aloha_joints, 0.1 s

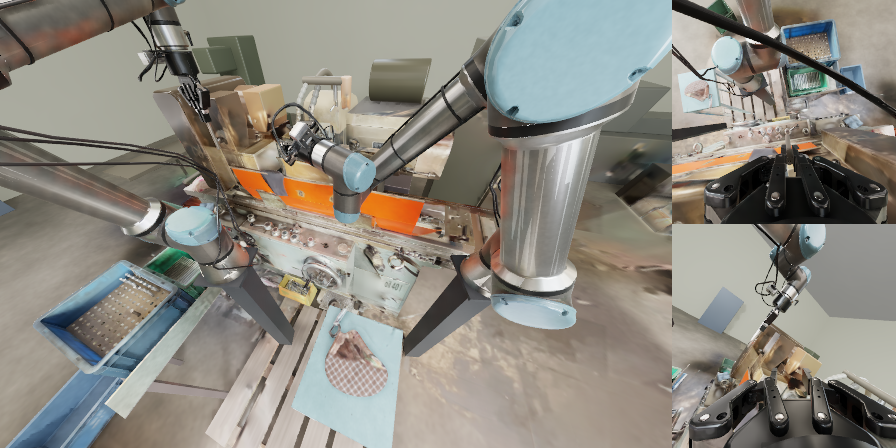R joints 155 -64 115 -233 -108 145, 243 204 671, 68 73 4, 59 -58 56, 44. L joints 78 -111 98 -73 -90 15, 332 500 700, -5 2 -100, 45 89 -1, 12. Camera -337 0 881, 70 8 -71, 7 -100 -4
[1.359, -1.943, 1.703, -1.277, -1.566, 0.255, 0.14, 2.703, -1.125, 2.011, -4.065, -1.880, 2.533, 0.50]

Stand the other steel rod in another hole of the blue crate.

[1.671, -1.965, 1.852, -1.375, -1.534, 0.235, 0.00, 2.612, -1.305, 2.265, -4.139, -1.718, 2.044, 0.50]
